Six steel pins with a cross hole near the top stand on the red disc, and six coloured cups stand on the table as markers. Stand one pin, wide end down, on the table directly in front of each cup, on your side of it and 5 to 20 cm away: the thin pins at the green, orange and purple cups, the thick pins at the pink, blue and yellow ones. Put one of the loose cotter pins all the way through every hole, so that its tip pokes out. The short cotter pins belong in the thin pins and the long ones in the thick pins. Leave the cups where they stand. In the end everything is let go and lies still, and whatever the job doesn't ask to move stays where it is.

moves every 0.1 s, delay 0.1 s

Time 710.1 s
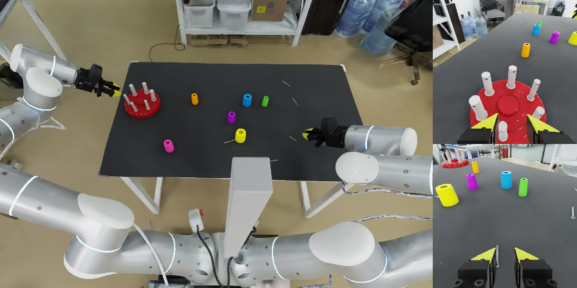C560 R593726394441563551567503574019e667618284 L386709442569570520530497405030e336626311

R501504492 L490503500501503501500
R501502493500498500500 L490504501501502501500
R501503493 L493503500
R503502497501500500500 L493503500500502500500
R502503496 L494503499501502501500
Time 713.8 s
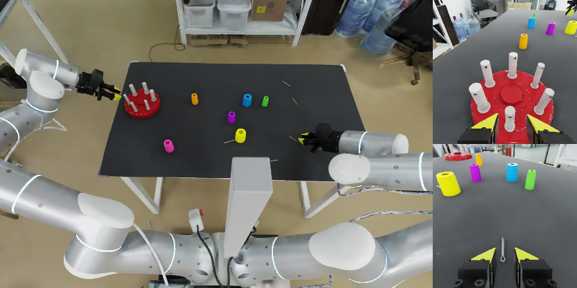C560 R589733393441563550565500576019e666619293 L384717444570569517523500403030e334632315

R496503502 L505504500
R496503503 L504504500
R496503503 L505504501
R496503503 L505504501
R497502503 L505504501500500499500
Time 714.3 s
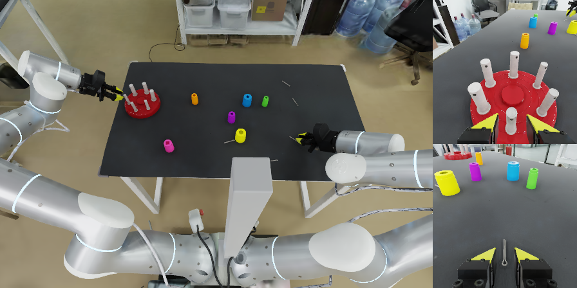C560 R588734394441563550565501576019e665619297 L385719445570569518524500403030e334634316

R497503504 L505503501
R497503504 L506503501
R496503504 L506503501
R497502504 L505503501
R497502504 L506503501
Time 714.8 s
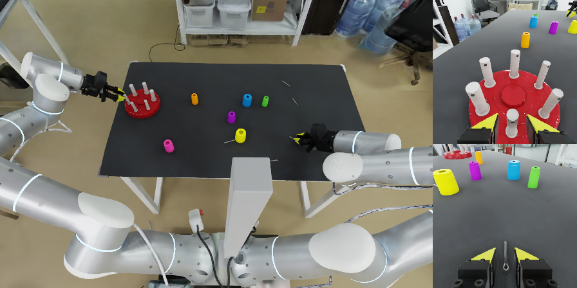C560 R586736395441563550565501576019e664620301 L386721445571568518524500403030e334635317

R497503504 L506503501500500499500
R497503504 L507503501
R497503504 L506503501
R499502503 L506503501
R500502502 L506503501
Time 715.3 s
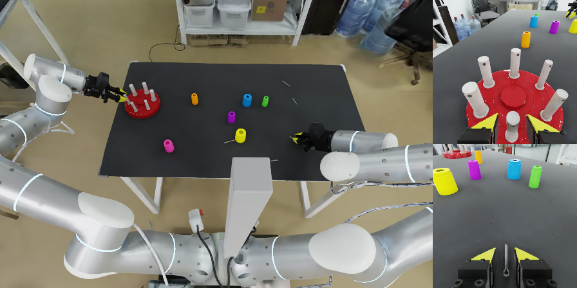C560 R584737396441563550565501576019e663621304 L388723446571568518524500403030e334636318

R501502502 L507503501
R501502502 L506502500
R501502502 L505500500
R500503502 L503499500
R501503502 L503499500
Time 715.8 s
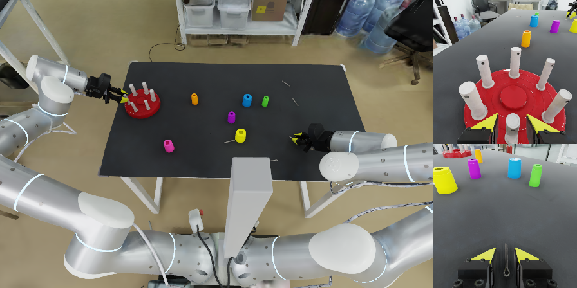C560 R584738396441563550565501576019e663621305 L389724446571568518524500403030e334637318

R501504501 L503499500
R501504501 L502499500
R501504501
R500500500
R500500500
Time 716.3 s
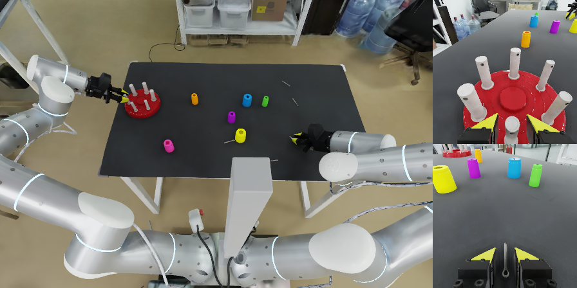C560 R584738396441563550565500576019e663622306 L389724446571568518524500403030e334637318

hold
hold
hold
R500501500500500500489
R500502500500500500489 L500500500
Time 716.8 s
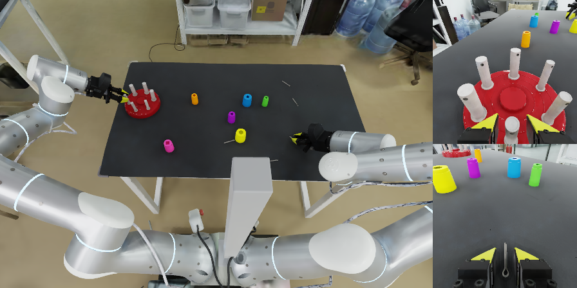C560 R584738396441563550565500576016e663622306 L390724446571568518524500403030e334637318

R500502500500500500495
hold
hold
hold
R501502500500500500493 L500500500500499500470
R501502500500500500493 L500500500500499500470
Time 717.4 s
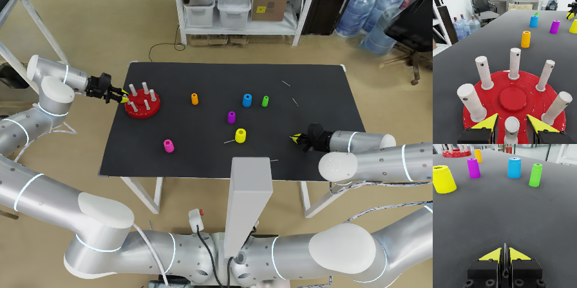C560 R584738396441563550565500576004e663622306 L390724446571568518524500403023e334637318

R501502500 L500500499500500500484
R501502500 L499500500500500500488
R501502500 L499500500500500500488
R501502500 L499500501500500500488
R501499500 L499496501
R501496500 L499492501
R501488500 L499482501
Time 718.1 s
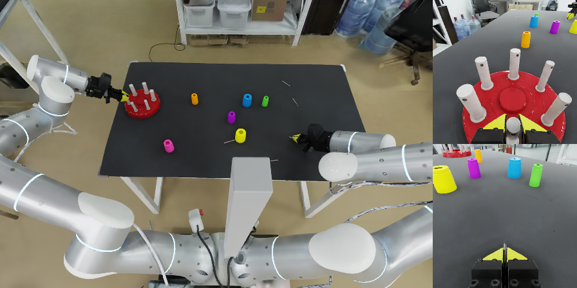C560 R584738396441563550565500576001e663621305 L390724446571568518524500403013e334636318

R501480501 L500473501
R500477502 L500470502
R501477502 L501471502
R500485501 L501482502
R500492502 L501492502
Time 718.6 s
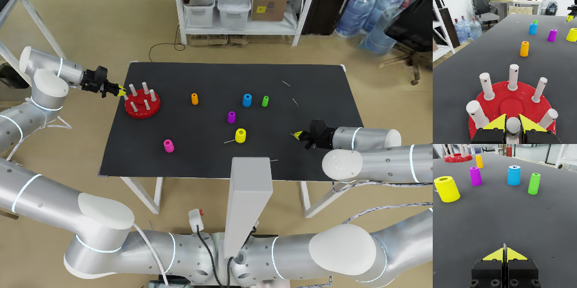C560 R584731396441563550565501576001e662617300 L389713446571568518524499403013e335632316

L501498501
hold
hold
R488497503500497500500 L509494498
R477496506500495500500 L518489496500501500490
R467494510501493500500 L528484494501503500490
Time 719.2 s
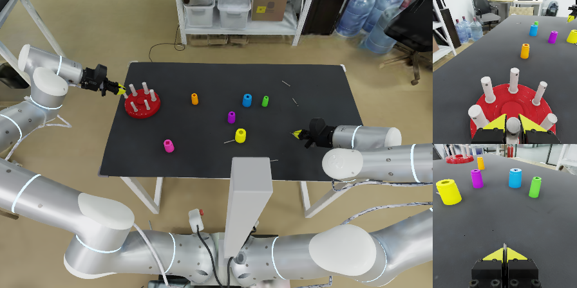C560 R581729397439563548563501578001e661616301 L392711445571568518525499403013e336630316

R463494511501492500500 L531482494501504500490
R463494511501492500500 L531482493500504501490
R463493512501493500500 L532485493500504501490
R461493512500492500500 L534486492501504500490
R460493512500492500500 L535488491501504500490
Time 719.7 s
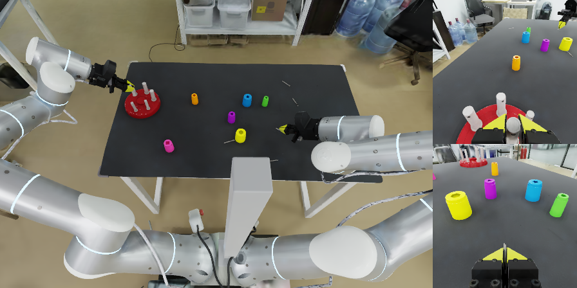C560 R566727401434563541554501584001e657616310 L404704443572568515520500402013e337626315

R472493511501494500500 L526492493
R471494510501494500500 L527496493500503501490
R467493511501493500500 L530501493
R460492512501492500500 L537502491500504501490
R471493509501494500500 L529504491500504500490
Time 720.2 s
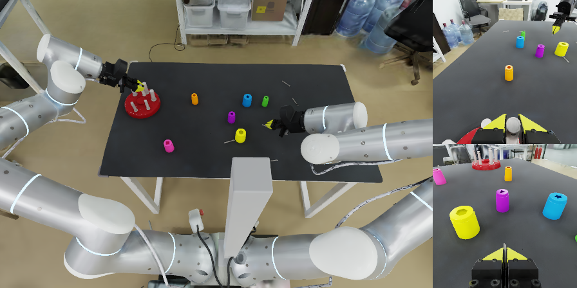C560 R551725406430563534544501590001e651617319 L417702439571569513517501401013e339625316

R471494509501494500500 L528507492500504500490
R467494511501494501500 L529512492499503500490
R460492513501492501500 L537515491499504500490
R470493509501494500500e486502515 L528512492500503500490
R472493510501495501500e485501515 L528512492500503500490
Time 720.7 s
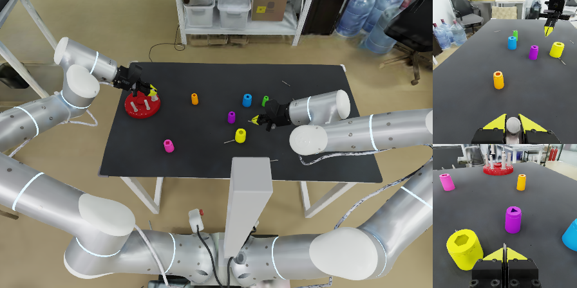C560 R536723410427563526534501594002e646619327 L430705436571569509512501401013e340627320

R467493511501493500500 L529513492499503500490
R460490514501492500500 L536516490499504500490
R470491511501495501500 L527512492500503500490
R470495510501495501500 L527512491499504500490
R467498510500494500500 L529514492499503500490
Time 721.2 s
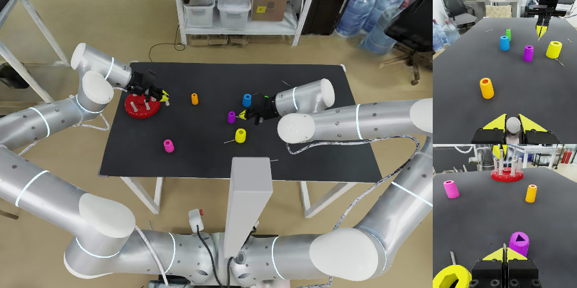C560 R522721415425563519525500597002e639621335 L442711433571570507508501400013e341630325

R461498512501492500499 L535515492500504500490
R470497510501494501500e489514516 L527512492500503500490
R470499510501495501499 L526511492499503500490
R468504511500494501499 L527513492499503500490
R462505512500493500499 L533515491500504500490
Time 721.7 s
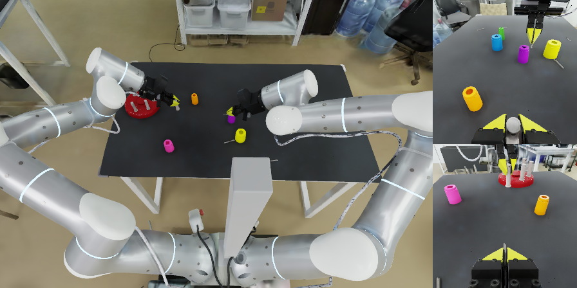C560 R508721419423563511514500599002e633626343 L453716430571570504505501400013e343634331

R472502510500496501499 L524511493
R472502509501495501499 L524511492
R469503508501494501499 L524512494500502500490
R470503509500496501499 L525513491499504500490
R473502506 L520514493
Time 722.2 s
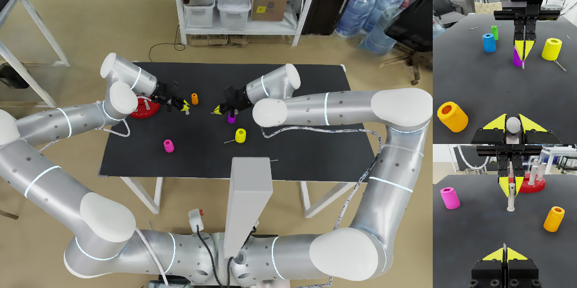C560 R494723423422563503504500600002e625633351 L464722427571571501501501400013e346638336

R476500504500498500499 L513513497
R479499502 L510513497
R486499502 L508509498
R488499501 L505507498
R490499502 L503506499
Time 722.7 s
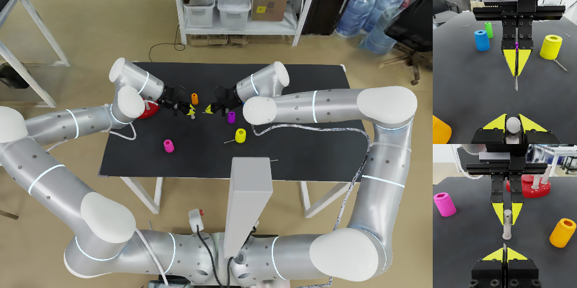C560 R485724424422563501502501600002e618635355 L470727425571571500499500400013e348642340

R490499501 L502506500
R492499502 L502506500
R493499501 L501505500
R495499502 L501504499
R495499502 L500503500
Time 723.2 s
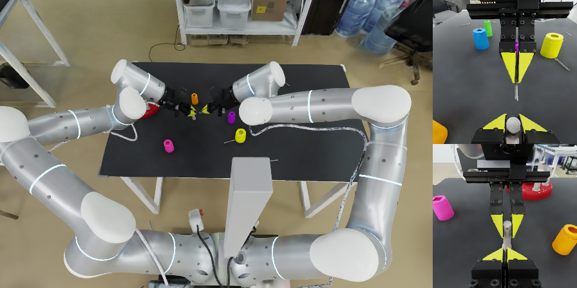C560 R481724424422563501502501600002e615635356 L470728425571571500499500400013e348643341

R495499502 L500503500
R494499502 L500503500
R496499501 L500502500
R498499501
hold
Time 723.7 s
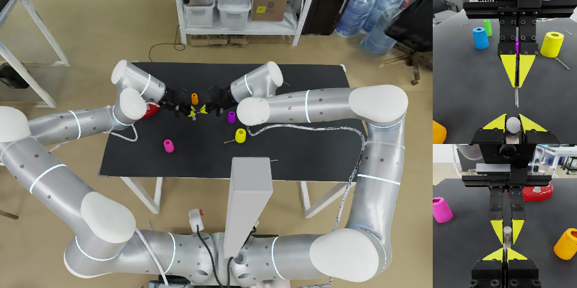C560 R480724425422563501502501600002e614636357 L470729425571571500499500400013e348643341

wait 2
R498499502
R497499503
R496498503
R495498502
R496499501
R498500500
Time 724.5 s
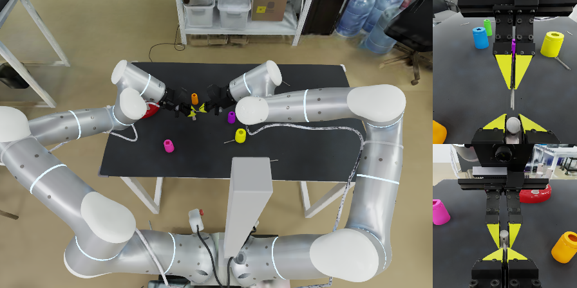C560 R478723426422563502502500600002e613636357 L470729425571571500499500400013e348643341

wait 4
R499500499
R498500499
R498500499
R498500500
R498500500
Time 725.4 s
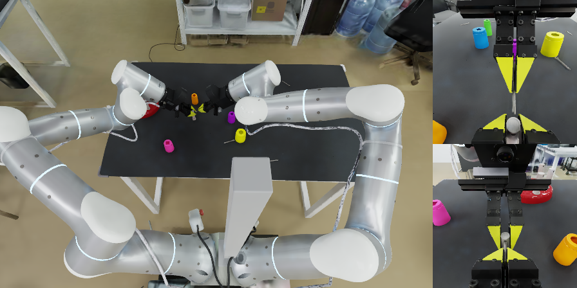C560 R477723425422563501502500600002e612636357 L470729425571571500499500400013e348643341

R498500500
R498500501
hold
R499500501
R499500501
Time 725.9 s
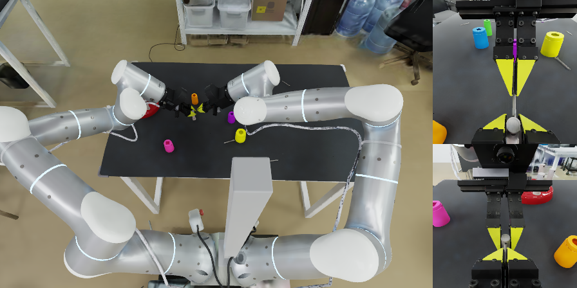C560 R476723425422563501502500600002e611636357 L470729425571571500499500400013e348643341

R499500501
R498500500
R498500500
R497500500
R497500500
R496500500
R494500500
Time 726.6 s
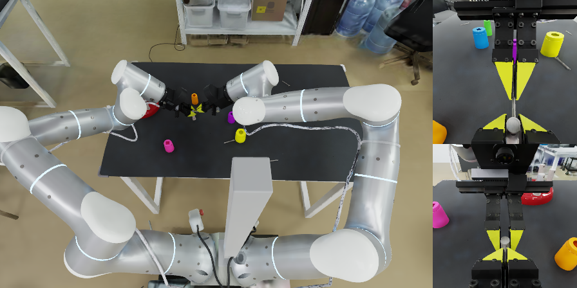C560 R475723426422563501502500600002e610636358 L470729425571571500499500400013e348643341

R493500500
R493500500
R494500500
R494500500
R494500500
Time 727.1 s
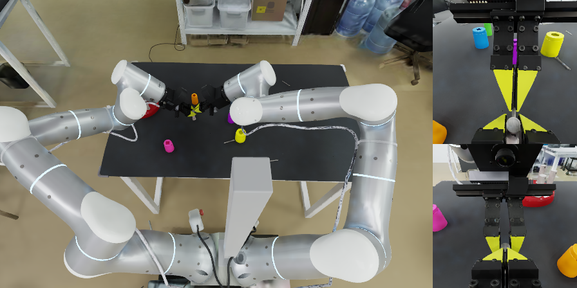C560 R473723426422563501502500600002e608636358 L470729425571571500499500400013e348643341

R495500500
R497500500
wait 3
R500501500 L500501500
R500502500 L500503499
R500502500500500500517 L500503499500501500518
